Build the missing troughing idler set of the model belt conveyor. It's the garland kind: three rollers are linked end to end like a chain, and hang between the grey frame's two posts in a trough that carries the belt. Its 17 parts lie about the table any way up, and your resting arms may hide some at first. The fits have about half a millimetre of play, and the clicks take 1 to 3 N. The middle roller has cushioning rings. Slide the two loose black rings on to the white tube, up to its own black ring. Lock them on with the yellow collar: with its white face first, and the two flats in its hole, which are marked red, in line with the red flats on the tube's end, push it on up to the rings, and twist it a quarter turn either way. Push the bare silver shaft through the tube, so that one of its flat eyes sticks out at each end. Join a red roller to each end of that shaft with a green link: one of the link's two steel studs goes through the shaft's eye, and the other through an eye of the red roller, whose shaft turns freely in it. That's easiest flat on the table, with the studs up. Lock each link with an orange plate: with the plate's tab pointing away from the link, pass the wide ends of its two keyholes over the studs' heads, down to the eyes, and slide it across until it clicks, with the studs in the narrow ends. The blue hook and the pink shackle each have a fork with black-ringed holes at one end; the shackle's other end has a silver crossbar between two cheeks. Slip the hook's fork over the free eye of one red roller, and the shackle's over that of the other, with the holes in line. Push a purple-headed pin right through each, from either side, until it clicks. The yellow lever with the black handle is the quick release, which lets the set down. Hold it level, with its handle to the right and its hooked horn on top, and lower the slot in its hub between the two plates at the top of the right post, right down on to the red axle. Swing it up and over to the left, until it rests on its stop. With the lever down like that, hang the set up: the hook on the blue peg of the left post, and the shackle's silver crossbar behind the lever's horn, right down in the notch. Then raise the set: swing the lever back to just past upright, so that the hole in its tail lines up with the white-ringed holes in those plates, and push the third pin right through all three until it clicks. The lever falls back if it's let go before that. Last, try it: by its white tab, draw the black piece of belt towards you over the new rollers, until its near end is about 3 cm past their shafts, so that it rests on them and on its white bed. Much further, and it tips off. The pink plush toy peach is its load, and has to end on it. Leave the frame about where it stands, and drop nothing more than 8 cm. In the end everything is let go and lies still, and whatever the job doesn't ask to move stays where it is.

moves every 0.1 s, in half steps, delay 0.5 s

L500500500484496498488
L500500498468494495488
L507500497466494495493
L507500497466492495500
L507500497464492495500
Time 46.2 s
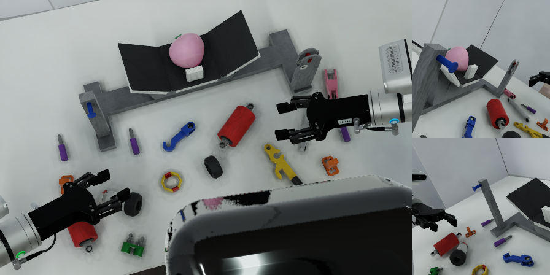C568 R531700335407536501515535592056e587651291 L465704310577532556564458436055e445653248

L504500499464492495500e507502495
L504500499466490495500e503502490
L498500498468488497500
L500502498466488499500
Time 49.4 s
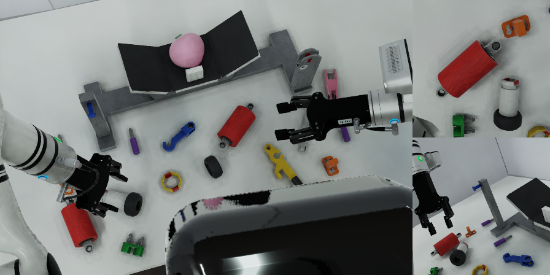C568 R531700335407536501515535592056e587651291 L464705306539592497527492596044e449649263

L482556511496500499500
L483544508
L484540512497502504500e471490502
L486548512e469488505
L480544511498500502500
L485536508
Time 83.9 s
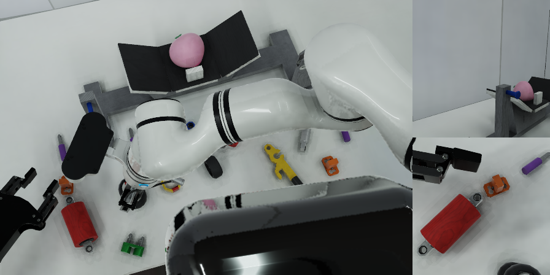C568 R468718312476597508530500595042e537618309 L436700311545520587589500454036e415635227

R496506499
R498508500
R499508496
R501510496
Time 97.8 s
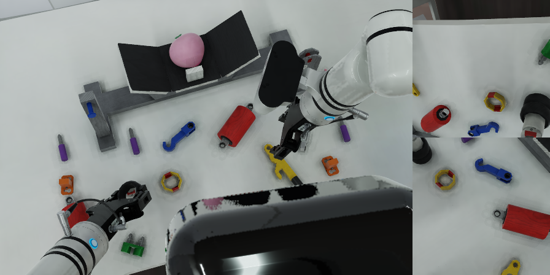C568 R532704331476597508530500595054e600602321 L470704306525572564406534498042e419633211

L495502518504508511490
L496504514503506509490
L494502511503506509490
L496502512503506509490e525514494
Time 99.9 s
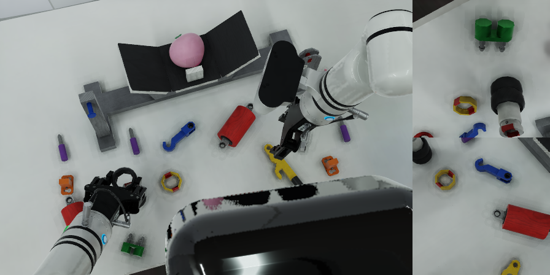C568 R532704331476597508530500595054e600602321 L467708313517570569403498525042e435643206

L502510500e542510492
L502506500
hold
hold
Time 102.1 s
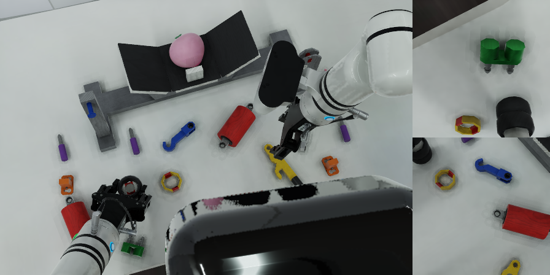C568 R532704331476597508530500595054e600602321 L468716312517570569403500523042e451646203

L502508500
L502508500
L502504500e512502502
Le512502500
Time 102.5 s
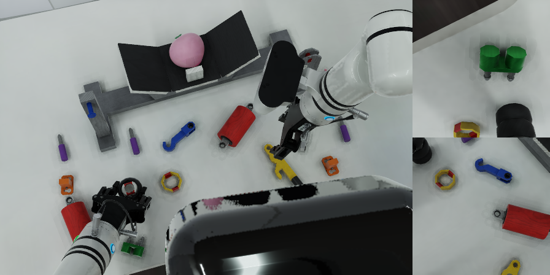C568 R532704331476597508530500595054e600602321 L468718312517570569403500523042e451647203

hold
hold
hold
R510508485495514495475 L500502500500498500514
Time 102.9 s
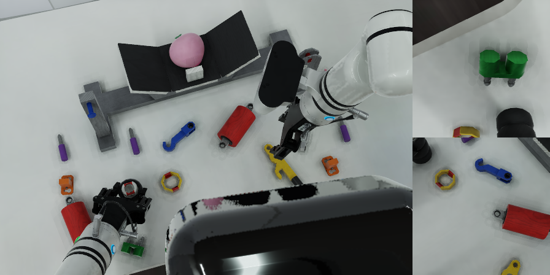C568 R532704331476597508530500595054e600602321 L468719312517570569403500524042e452647203

R523514471489530492475 L500502500500498500514
R526520461489532490485 L498488488500500500512
R528524462490532488500 L493476477
R526528461490532488500 L491472466
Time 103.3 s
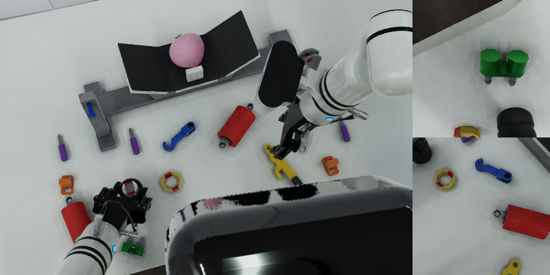C568 R532704331476597508530500595054e600603322 L468719312517570569403500523042e453647203

R526530463492534489500 L492472460
R524532463492532489500e495544491 L494484475
R521530469493526491500e496542489 L498500490
R516526472495520493500
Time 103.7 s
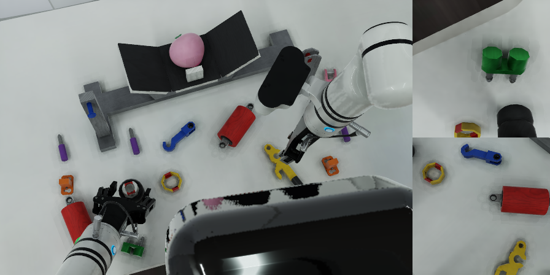C568 R537708324484599506553504585030e599606321 L468716310517570570403501523054e453645201

R513520480497516493500
R510516485497514495500
R508514487497510495500
R508512489499508496500
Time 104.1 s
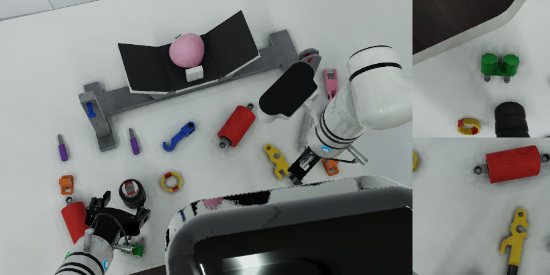C568 R542714318493600503572503569030e597612321 L467713305517570569403501523054e452642196

R505510493498508498500
R505508493498506498500
R505508493498506498500 Le510502500
R505508491498506498500e501518492 Le510502500
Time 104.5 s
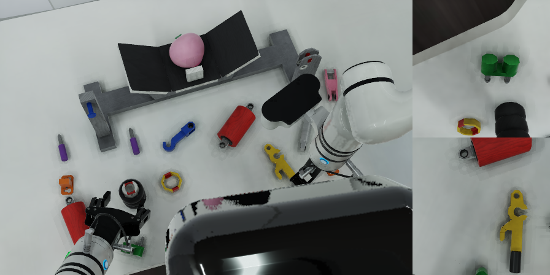C568 R545717314497600501579502561030e596616320 L467713305517570569403501523054e452642196

R505508493500506498500e503516492
R503506494
hold
hold
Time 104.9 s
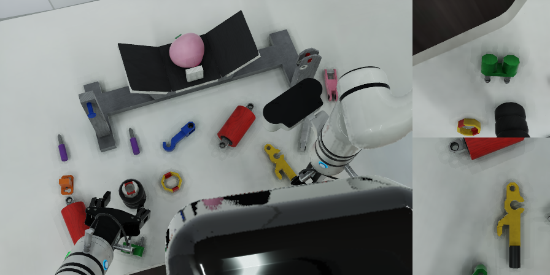C568 R546719313499600500582501558030e596618319 L467713305517570569403500523054e452642196

hold
R490514513
R482526524
R481526521
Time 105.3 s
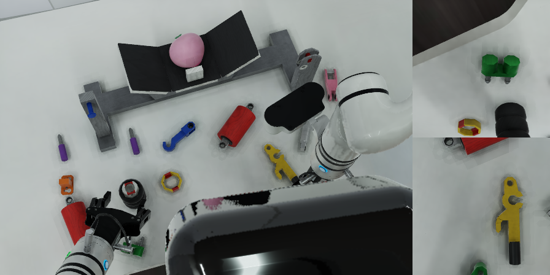C568 R546720312499600500583500556030e596620318 L467713305517570569403501523054e453642196

R484516512
R491516505
R494518501
R496518501
R498516502
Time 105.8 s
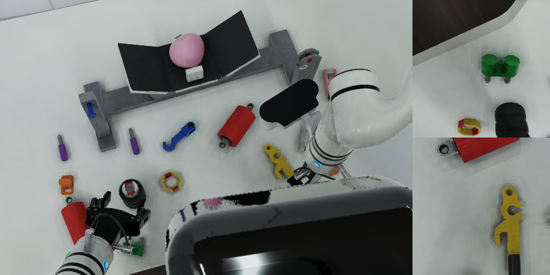C568 R544724316500600501583500555030e594621318 L467713305517570569403501523054e453642196

R498514500
R498512500e500516490
R498508500e501516490
R500510498
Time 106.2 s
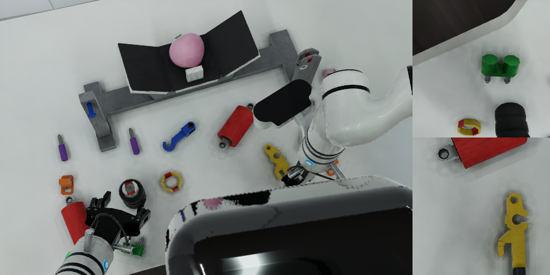C568 R543727317500600500583500555030e592623318 L467713305517570569403501523054e453642196

R500510500
R498506500
R498502500500500500470
R500502500500500500470
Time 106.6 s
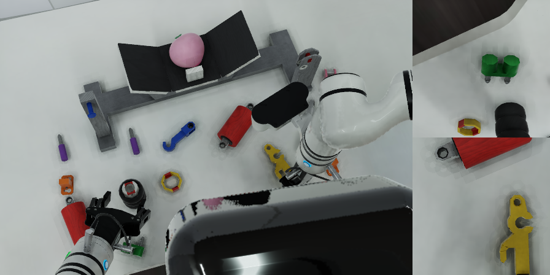C568 R543730317499600500583500556030e591625317 L467713305517570569403501523054e453642196

R500502500500500500484
R500500500500500500488
R500500500500500500488
R500500500500500500488
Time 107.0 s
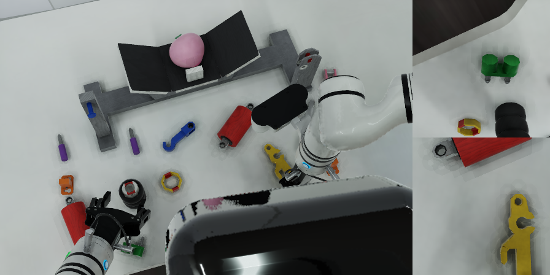C568 R543731317500600500583500555017e591626316 L467713305517570569403501523054e453642196

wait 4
R492470501497496504490 L500468502498496488469
R486440502497492508490 L501438506496492475469
R470438510498482514490 L504426511497494469480
R460450510495474518490 L509428509495494465500
R450456509495474521490 L512440514493494465500
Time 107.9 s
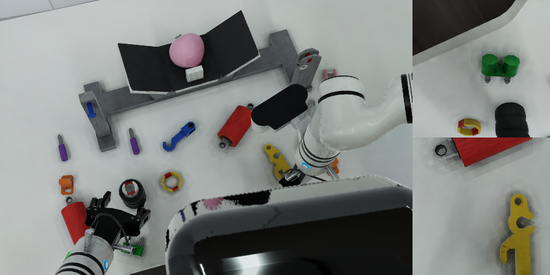C568 R543731317500600500583500555014e592625316 L467713305517570569403501523054e452642196

R450460509494474523490e518490499 L518454517493496467500
R452464509496474524490e517496494 L523470522493496467500
R455470505496476524490 L527484524491494466500
R453474505498476524490 L528492528489494466500
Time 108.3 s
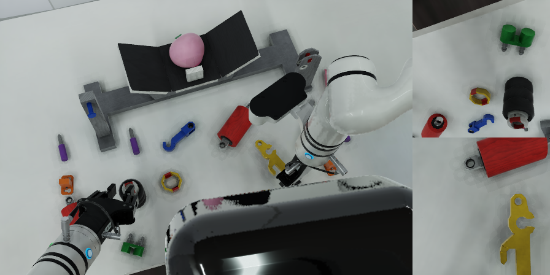C568 R537720317490599496574510566013e595621318 L468698308528567569404524515023e444641198

R453474505498476526490 L530494531489496464500
R455478503498476524490 L528494530489496466500
R461484504499482520490 L522496526490496472500
R467490501500488516490 L517496521493498479500
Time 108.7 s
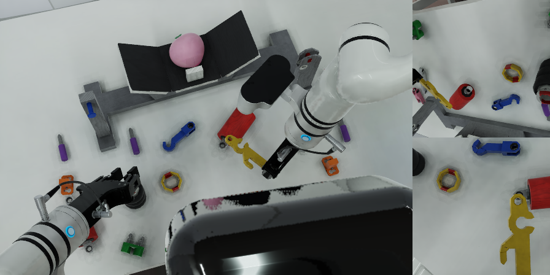C568 R526712319474596489555524580013e597619318 L472691312541562567413549508023e436641204

R482496499499496508490 L515500518491498476500
R494498497 L515500518489498476500
L514500514491498480500
L510502512491498478500
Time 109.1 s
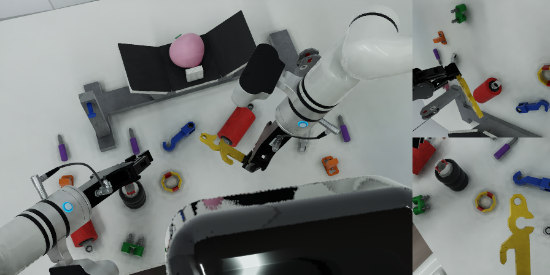C568 R517707320461590484535531588014e598619317 L477690318553556563427568500023e432644212

L509504509489500478500
L509502509489500478500
L507500505494500487500
L505502505492498487500
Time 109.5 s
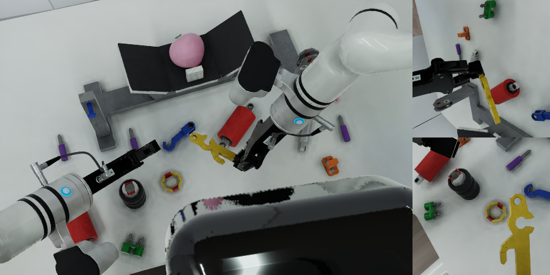C568 R515707320458589483532532589014e598620317 L480691321560552561439579494023e431646218

L505506505487498478500
L505506507489500478500
L505500505496500489500
L504498503
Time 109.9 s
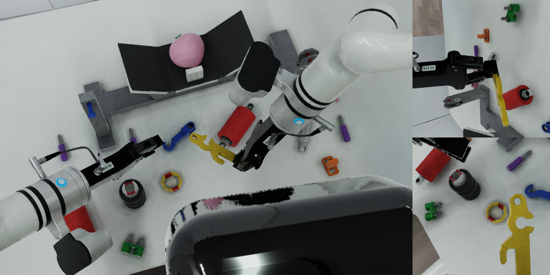C568 R515707320458589483532533589014e598620317 L481691322567547558450586488023e430647222

hold
hold
hold
L522512499
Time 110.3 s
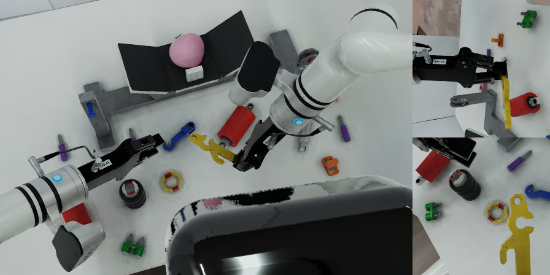C568 R515707320458589483532533589014e598620317 L482692323572542556461590481023e430647226

L547522499
L563524497
L561524499498500498500
L553520500
L542518502
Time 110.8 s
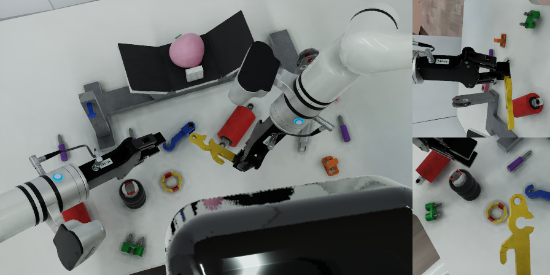C568 R515707320458589483532533589014e598620317 L483693323571542556461590481023e432648226

L536518505
L530516504
L525510506e497500506
L514506504e485496504
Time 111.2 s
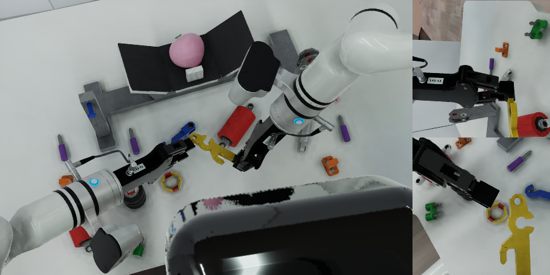C568 R515707320458589483532533589014e598620317 L496698323572542555462591481023e438651226

L505506505
L505508507
L511506508
L509504507
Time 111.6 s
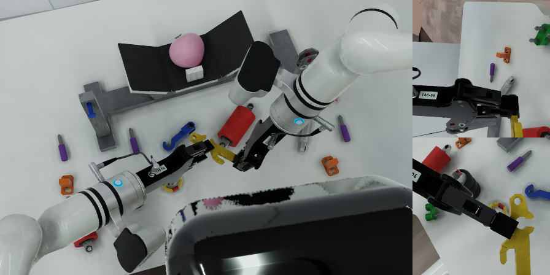C568 R515707320458589483532533589014e598620317 L503701324572542555462591481023e441653227

L509504505e484496510
L507504505e480494509
L501506506
L501506506
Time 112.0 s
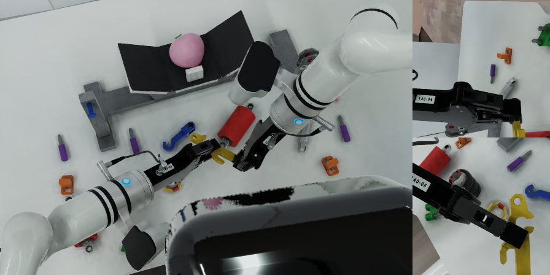C568 R515707320458589483532533589014e598620317 L504702325572542555462591480023e440652228

L504502503500500500477
L502500502500500500477
L502500500500500500490
L502500500500500500494
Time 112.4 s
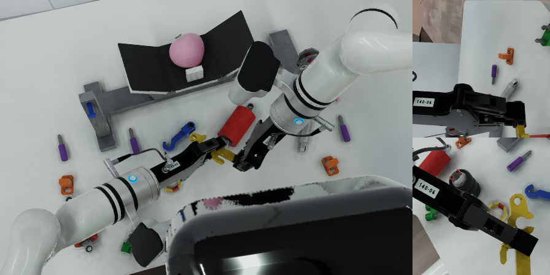C568 R515707320458589483532533589014e598620317 L506703326572542555462591481023e439652230

L500500500500500500494
L500500500500500500494
hold
hold
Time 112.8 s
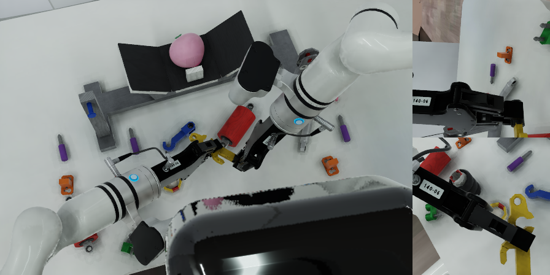C568 R515707320458589483532533589014e598620317 L506703326572542555462590481007e439652231

hold
hold
R500500500500500500514
R500500502500500500511
R500500500500500500508
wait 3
R506488503
R513474506
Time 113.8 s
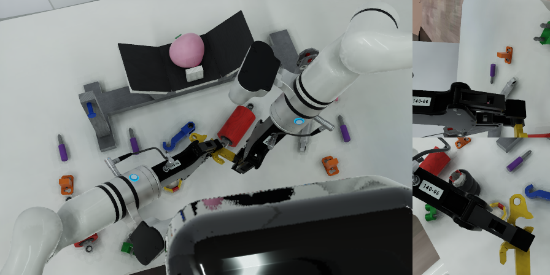C568 R515707320458589483532533589023e598620317 L506703326572542555462590481007e439652231

R519466509 L500500500486494500494
R521464509 L500500498469490501494
R535482521 L494502499469492505494e456482534
R550498534 L492504501471492508494e466484537
R561516537 L492504501475492506494
R557522535 L496502499479494505494
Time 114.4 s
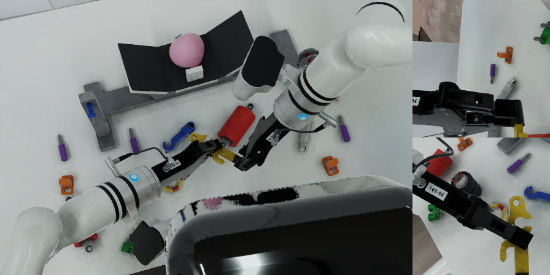C568 R516702321457589482532533589023e600618317 L507703326571544554465590474007e437651232

R550522528 L496504499479494505494
R523510509513496506506 L498500500477492505494
R503502494528492512506 L498500498471488506494
R500502490532492513500e552518447 L500500498469486505494
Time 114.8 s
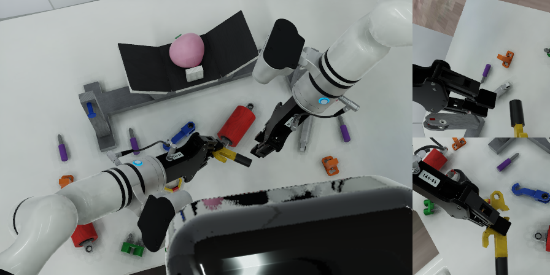C568 R525701327457589483531532589023e605615315 L506704326567557548467580450007e432649237

R505502495535492511500e549522443 L502500500471486506494
R501502494535492511500 L500500500471486508494
R501504492535492511500 L500500500473486508494
R499504492535492509500 L500500498473484508494
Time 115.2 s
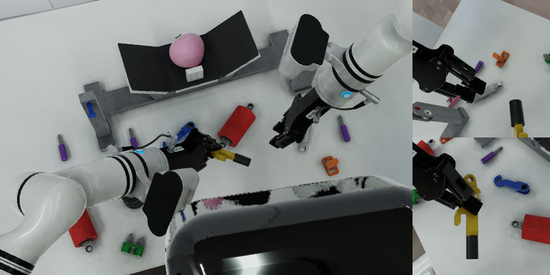C568 R529703329453588490527524593028e612617310 L505704325561568540470567432007e432649244

R500504490535492507500 L498502498472482510494e508480558
R496502489537492508500 L500500500472482510494e507476562
R496504487535494507500 L496500501474482512494
R496504487536494505500 L498500500474480512494
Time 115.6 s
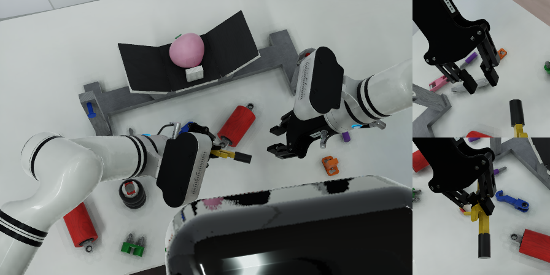C568 R529703328446583510519501598028e620621298 L505705325554579530478548415007e435648254

R496502487536494503500 L500500498474480510494
R494502487536496503500 L500500498474480510494
R494504487538498504500e472536375 L500500498474480512494e520464556
R496506487534498503500e463530383 L504496499487490508494e505470537
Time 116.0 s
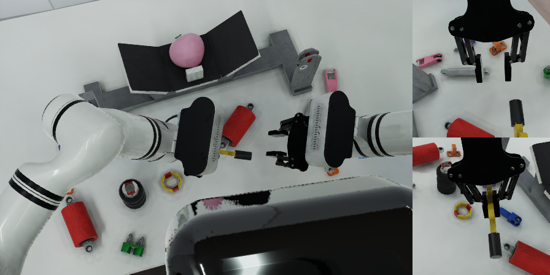C568 R528703326440575528514475596028e625628282 L504705324544588520490527404007e438644266

R496504487528502502500 L499494504
R495502493520502503500
R495504491522500501500
R497502493529500498500
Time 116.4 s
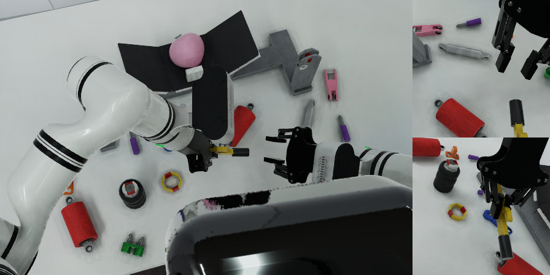C568 R527703324437563545509448585028e623635261 L504706323535593508506506400007e443640275

R495502491522500499500 Le487486508
R496500497510500501500 Le487486508
L497498504
hold
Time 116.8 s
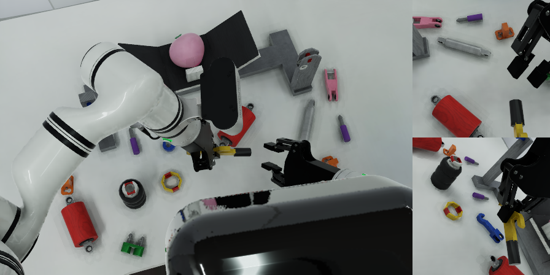C568 R526704323436553556509433573028e616639245 L504705324533594507506506400007e443637278

hold
hold
hold
hold
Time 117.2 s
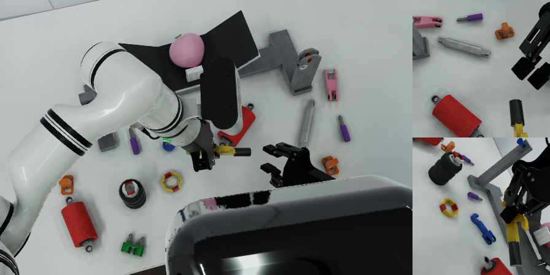C568 R526704322436547561509426567028e612640238 L504705324533594507506506400007e442636279

R477498503
R461498504497500504500
R457494506497500506500
R473498504
R481502507
R484508510
R486506510
R489504508
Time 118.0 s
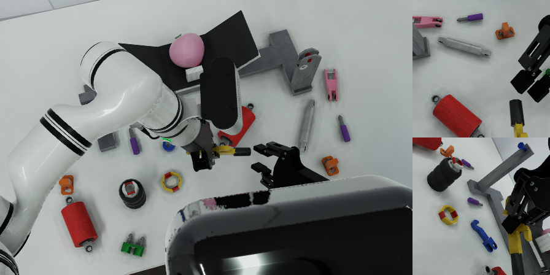C568 R520704322436547560510427568028e609642239 L504705324533594507506506400007e442636279

R491504509
R491506507
R495504505
R495504507
